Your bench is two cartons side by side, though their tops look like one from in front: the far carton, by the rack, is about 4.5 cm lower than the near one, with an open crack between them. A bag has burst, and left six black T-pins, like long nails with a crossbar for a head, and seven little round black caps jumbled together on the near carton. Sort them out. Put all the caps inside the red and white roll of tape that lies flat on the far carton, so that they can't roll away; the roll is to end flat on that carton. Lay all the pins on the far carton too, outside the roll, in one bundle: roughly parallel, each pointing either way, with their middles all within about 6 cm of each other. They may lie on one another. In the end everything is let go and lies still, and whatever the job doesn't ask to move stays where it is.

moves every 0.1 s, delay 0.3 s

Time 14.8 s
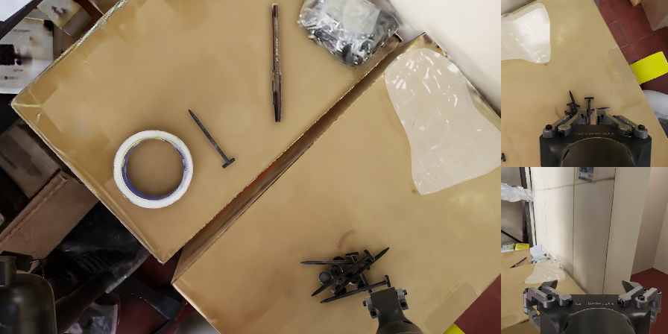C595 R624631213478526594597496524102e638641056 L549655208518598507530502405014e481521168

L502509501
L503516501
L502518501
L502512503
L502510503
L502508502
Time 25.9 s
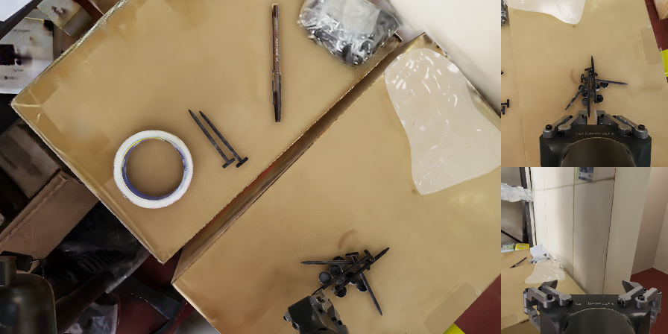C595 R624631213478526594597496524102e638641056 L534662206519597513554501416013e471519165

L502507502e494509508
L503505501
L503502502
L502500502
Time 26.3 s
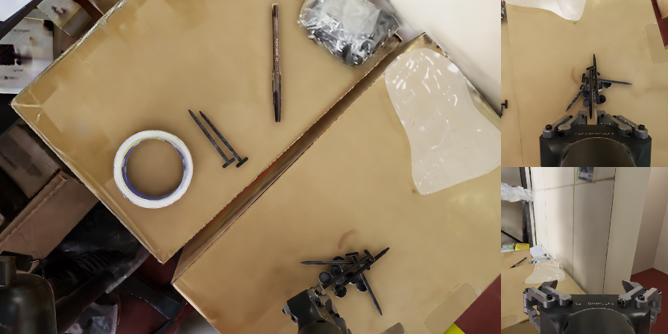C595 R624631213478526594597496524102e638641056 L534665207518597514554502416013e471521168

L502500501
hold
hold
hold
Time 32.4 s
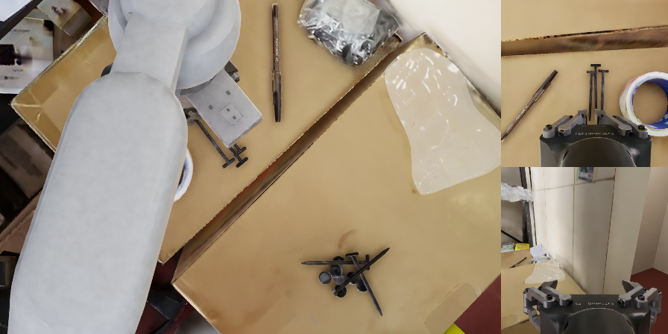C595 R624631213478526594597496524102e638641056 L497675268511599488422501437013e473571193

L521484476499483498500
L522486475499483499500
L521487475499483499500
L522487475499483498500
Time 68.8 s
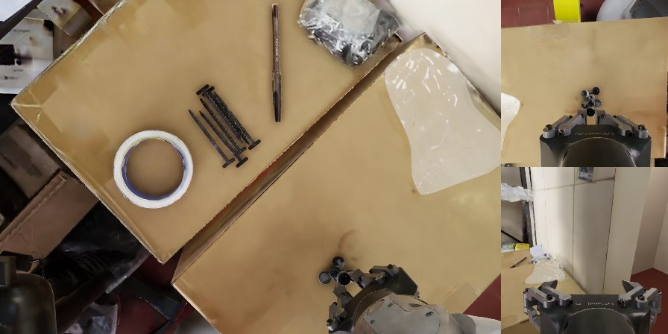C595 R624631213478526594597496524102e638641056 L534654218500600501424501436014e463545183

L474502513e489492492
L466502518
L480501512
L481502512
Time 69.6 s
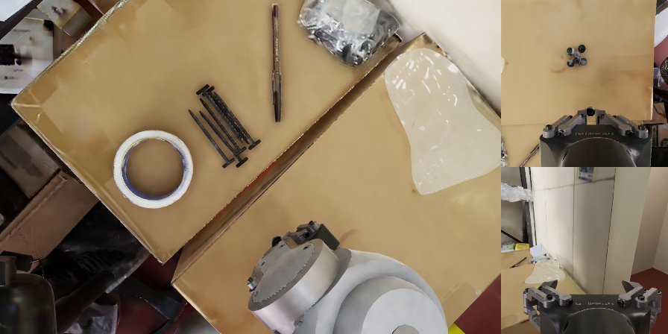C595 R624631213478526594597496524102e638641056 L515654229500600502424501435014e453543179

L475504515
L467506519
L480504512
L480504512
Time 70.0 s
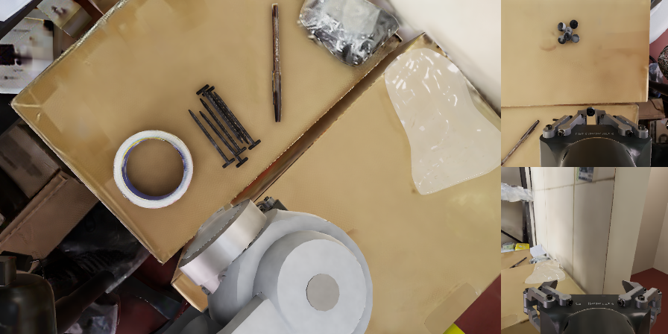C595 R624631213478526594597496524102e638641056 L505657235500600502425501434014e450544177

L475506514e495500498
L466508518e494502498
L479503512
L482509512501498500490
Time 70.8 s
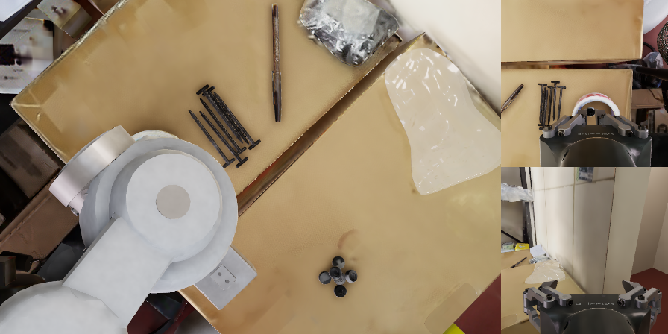C595 R624631213478526594597496524102e638641056 L486663246500600502426501433014e445547177

L500515502
L500518499
L500514500
L500510501
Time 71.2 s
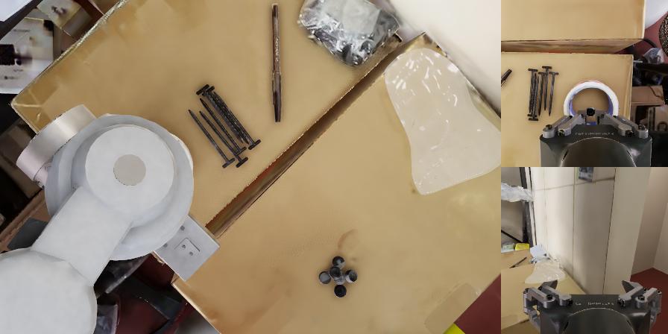C595 R624631213478526594597496524102e638641056 L480669249500600502426501432014e444551178

L500508501
L500507501
L500507501
L500507501
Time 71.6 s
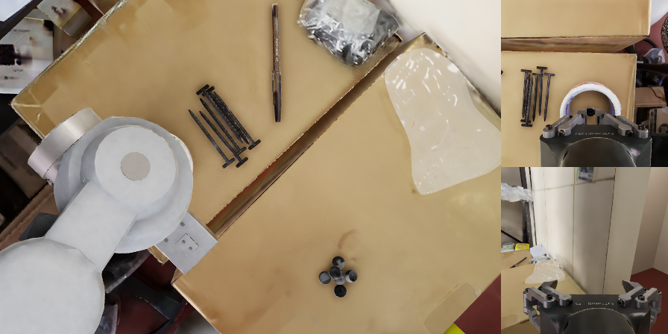C595 R624631213478526594597496524102e638641056 L480675248500600502426501433014e444554180

L500507501
L500504501
hold
hold
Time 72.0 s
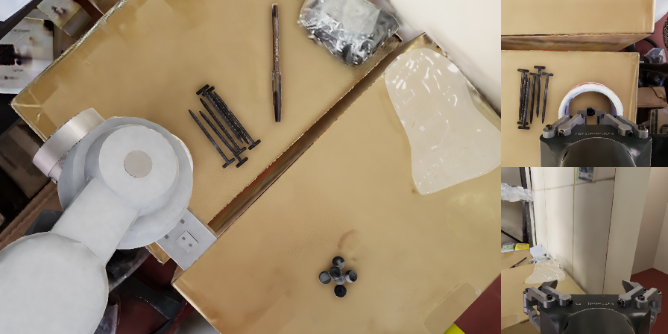C595 R624631213478526594597496524102e638641056 L480678249500600502426501433014e445556180

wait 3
L500499500500500499514
L500499500500500499509
L500485500500500500507
L501471500
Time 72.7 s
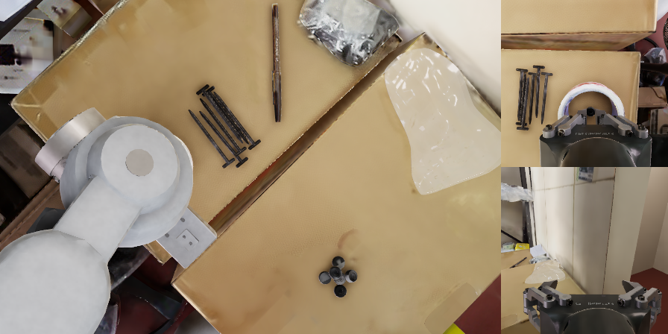C595 R624631213478526594597496524102e638641056 L480679249500600502426501432014e445556180

L510459495500505499500
L519457488500510499500
L527468483500511499500
L530480480500509500500
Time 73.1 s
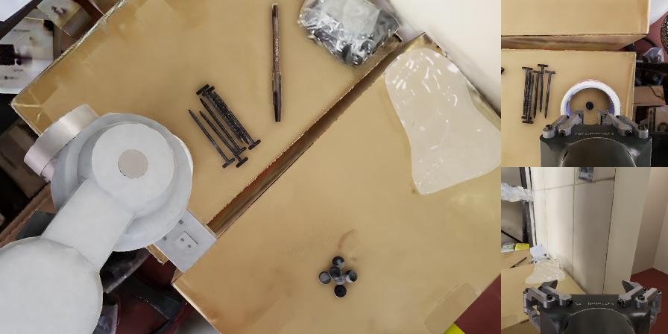C595 R624631213478526594597496524102e638641056 L480671249499600502426501433022e444553179

L530489478499508500500
L531488479499508500500
L530489479499508500500
L531489479500508500500
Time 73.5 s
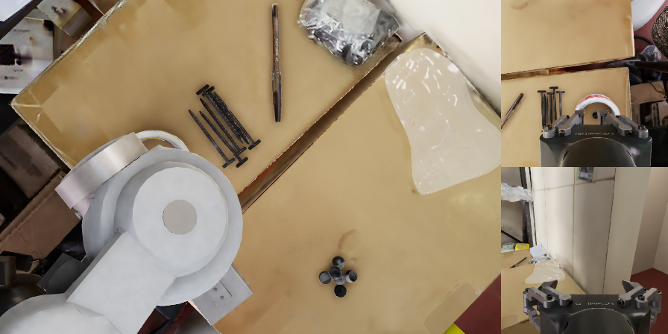C595 R624631213478526594597496524102e638641056 L490660244500600502418501443022e445545176

L530492478500508500500e513486498
L532494478499509500500e515487500
L529497479499508500500
L530500478500508500500
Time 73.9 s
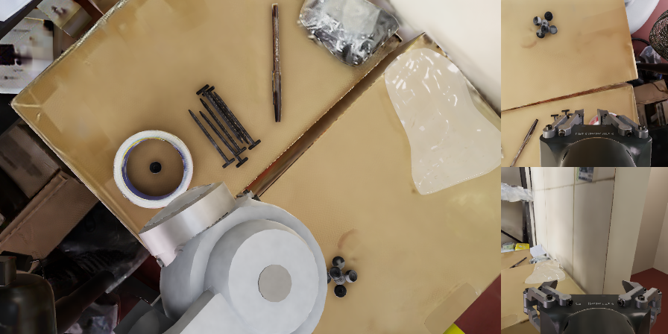C595 R624631213478526594597496524102e638641056 L502655236500600502412501452022e449541176

L532501478500508500500
L532502478499508500500
L531502479499508499500
L531504478500508499500
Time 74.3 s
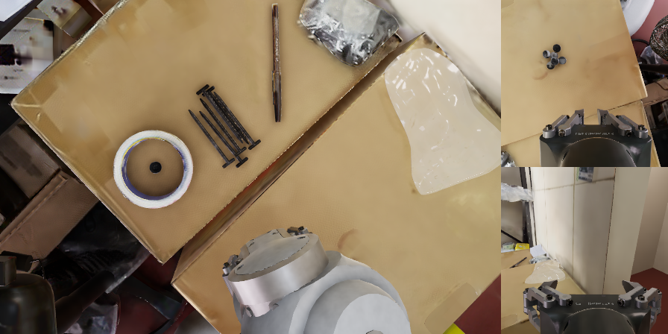C595 R624631213478526594597496524102e638641056 L514654229500600502408501462022e455538176

L528504479500507500500
L518503485499505500500
L515502488499504500500
L515502489500504500500
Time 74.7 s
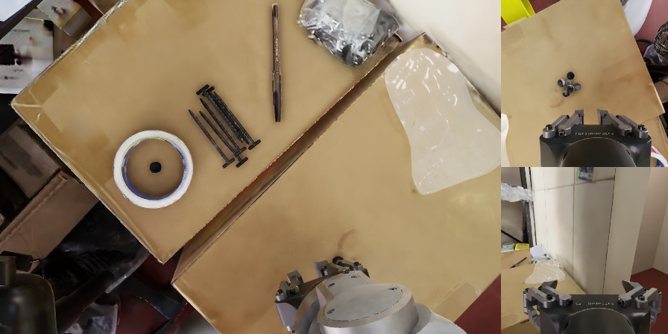C595 R624631213478526594597496524102e638641056 L527655222501600502404501471022e461537178

L516501489500504499500e503508506
L512502490499503500500e499510506
L509502491
L508501494500502500500
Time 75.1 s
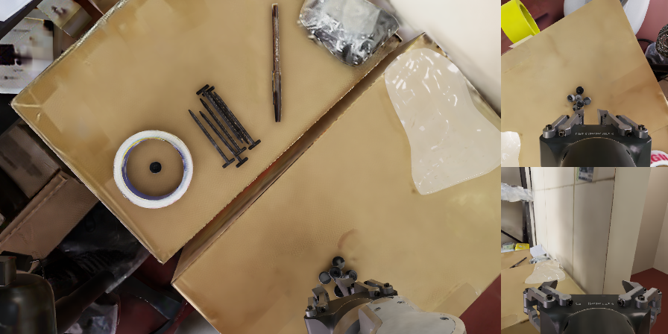C595 R624631213478526594597496524102e638641056 L533656218501600502403501477022e465537179

L507500495
L507500494500502499500
L508500494499503499500e498509505
L507501494e498510505
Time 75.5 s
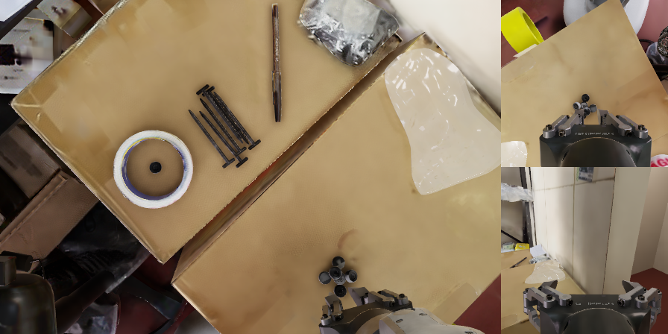C595 R624631213478526594597496524102e638641056 L536656215500600502402501479022e466539181

L504501496
hold
hold
hold
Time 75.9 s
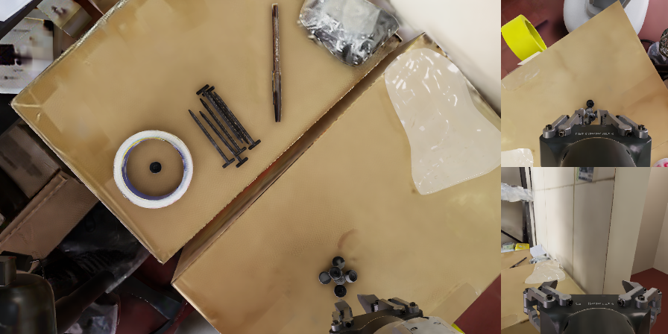C595 R624631213478526594597496524102e638641056 L539657213501600501402501482022e466541182

L500508500
L500515500
L499518498
L499515498
L499512498e497513506
L499510498e496514506
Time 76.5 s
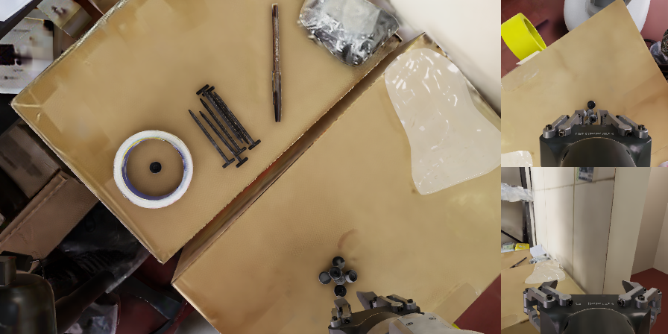C595 R624631213478526594597496524102e638641056 L539660214502600501402502482022e466543183

L500508497
L500507499
L500508499
L500507499
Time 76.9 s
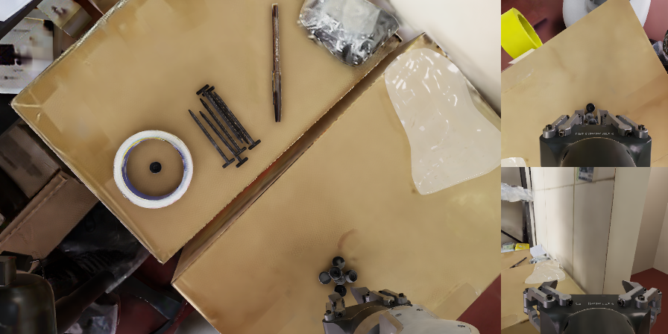C595 R624631213478526594597496524102e638641056 L539665214501600501402501482022e466547185

L499505499e497509503
L500502499e497508503
hold
hold
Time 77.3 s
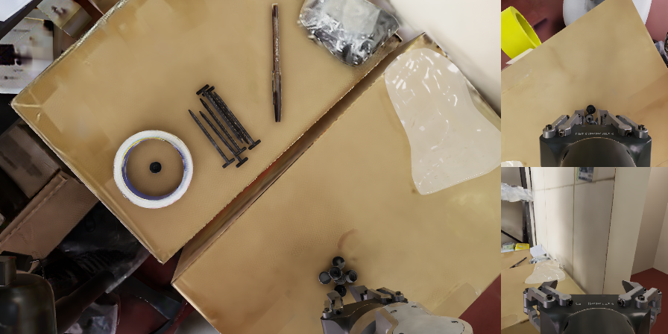C595 R624631213478526594597496524102e638641056 L539667214501600502402501482022e466549186

hold
L500501499500500500478
L500501500500500500478
L500501500500500500487
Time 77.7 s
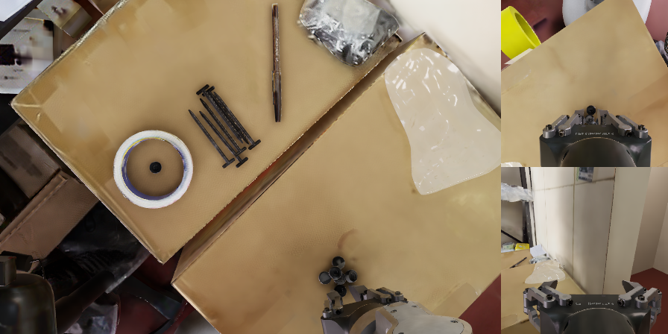C595 R624631213478526594597496524102e638641056 L539667213501600501402501482022e465551186

L500501500500500500487
L500500500500500500487
L500500500
L499489500
L498477501
L486466510501496500490
L474464518501491500490
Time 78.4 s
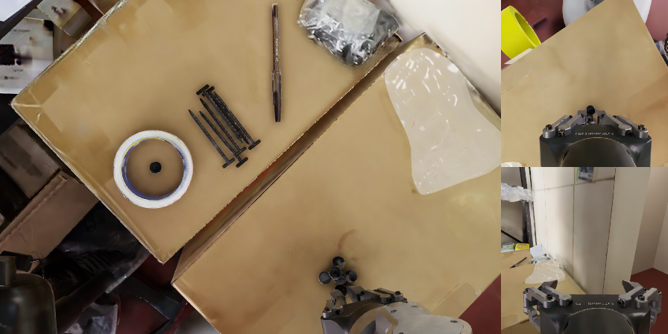C595 R624631213478526594597496524102e638641056 L539667213501600501402501482014e465550186

L468475522501489500490
L470486522500491500490
L469492520500491500490e487489489
L480494514500494500490e495486490
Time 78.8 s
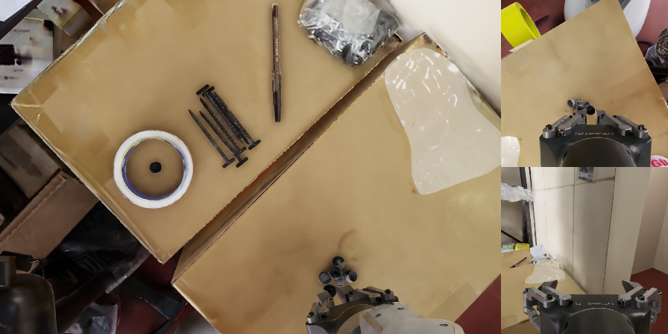C595 R624631213478526594597496524102e638641056 L532655217501600502403501474014e459545182

L479498515501494500490
L474505517500493500490
L468506521500491500490
L480504514500494500490e496497496
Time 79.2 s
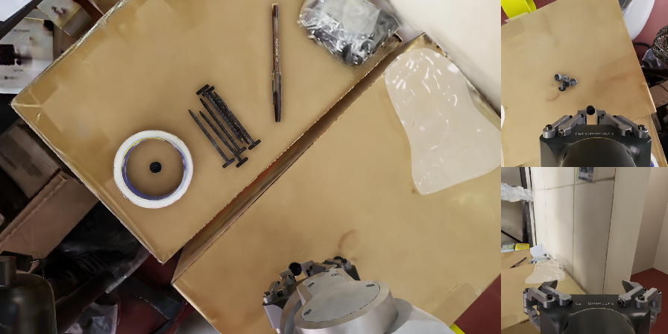C595 R624631213478526594597496524102e638641056 L521653223501600501407501464014e453542178

L480504514500495500490e498496496
L474505517501493501490
L468507521501491501490
L479505514500494500490
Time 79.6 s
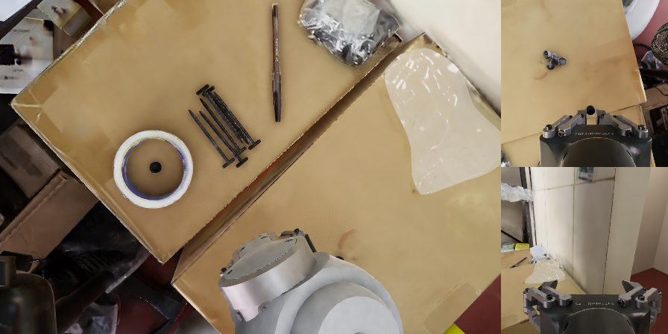C595 R624631213478526594597496524102e638641056 L511655229501600501410501456014e449543177

L480506514500494500490
L475507517500493500490
L468509521500491500490
L478505515500494500490e498500499
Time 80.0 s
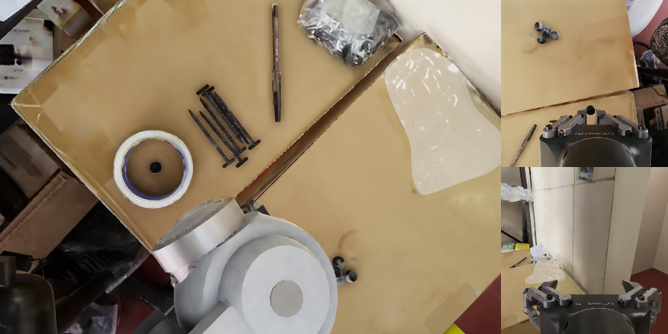C595 R624631213478526594597496524102e638641056 L501657235500600502415501448014e446544176

L481509513501494500490e500501500
L479514516501493500490
L474518516500492500490
L481513511500494500490
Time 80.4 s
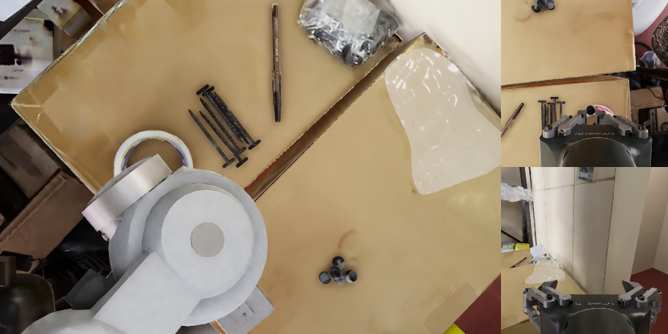C595 R624631213478526594597496524102e638641056 L492661241500600501420501440014e444547176

L492513507500497500490
L498516504
L499518501
L499514501
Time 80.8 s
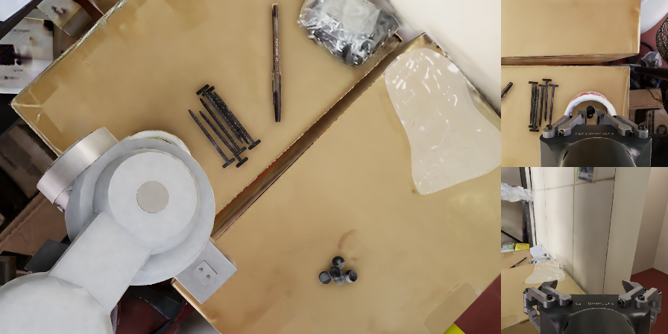C595 R624631213478526594597496524102e638641056 L484667245500600501426501433014e443550177

L499510502
L499508502
L499507502
L499507501
